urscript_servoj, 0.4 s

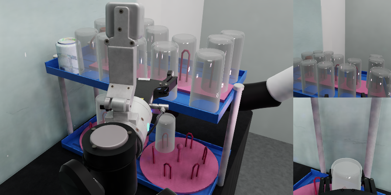R joints 45 3 -35 -31 28 -19 11, 734 -69 131, 91 41 1, 41 -91 0, 57. L joints 2 62 -20 -111 -69 27 -56, 397 181 421, 34 -94 0, -94 -34 0, 71. Camera 165 589 631, 44 -75 -49, -86 -50 0
servoj([0.7791, 0.0556, -0.6031, -0.5446, 0.4947, -0.3292, 0.1928]) # right
rq_move(53) # right
servoj([0.0330, 1.0861, -0.3565, -1.9353, -1.1961, 0.4766, -0.9777]) # left
rq_move(1) # left

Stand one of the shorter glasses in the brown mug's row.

servoj([0.7809, 0.0894, -0.5466, -0.5252, 0.5898, -0.4396, 0.3946]) # right
rq_move(103) # right
rq_move(0) # left
